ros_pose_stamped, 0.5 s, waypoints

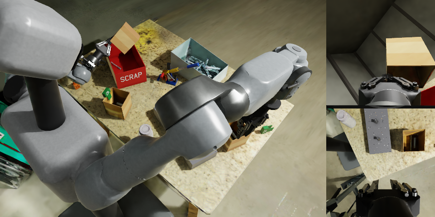R 450 -366 339, -14 3 -99, 93 -35 -14, 35. L 541 507 251, 94 23 25, 34 -68 -65, 2. Camera -48 -480 1045, 43 44 -79, 71 -70 0
right_pose: {position: {x: 0.4499, y: -0.3663, z: 0.3392}, orientation: {x: -0.820, y: -0.567, z: 0.051, w: 0.052}}
right_gripper: {position: 0.0350}
left_pose: {position: {x: 0.5411, y: 0.5065, z: 0.2506}, orientation: {x: -0.591, y: 0.153, z: -0.699, w: 0.371}}
left_gripper: {position: 0.0022}

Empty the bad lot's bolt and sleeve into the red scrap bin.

right_pose: {position: {x: 0.4497, y: -0.3663, z: 0.3391}, orientation: {x: -0.820, y: -0.567, z: 0.051, w: 0.051}}
right_gripper: {position: 0.0356}
left_pose: {position: {x: 0.5337, y: 0.5083, z: 0.2423}, orientation: {x: -0.574, y: 0.139, z: -0.718, w: 0.368}}
left_gripper: {position: 0.0000}
